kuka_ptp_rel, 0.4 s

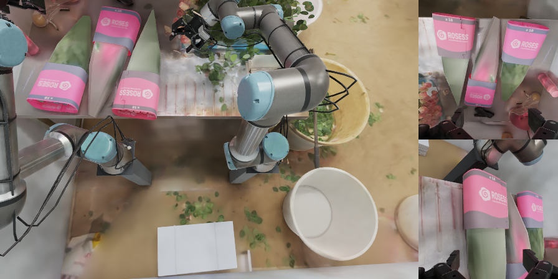R joints 100 -83 103 -106 -46 11, 446 50 250, -17 67 -72, 12 74 67, 88. L joints 73 -128 88 -77 -81 -16, 290 443 564, 48 2 -88, -2 100 1, 88. Camera -248 -8 1097, 30 -7 -95, -3 -100 7

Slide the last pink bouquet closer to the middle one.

END
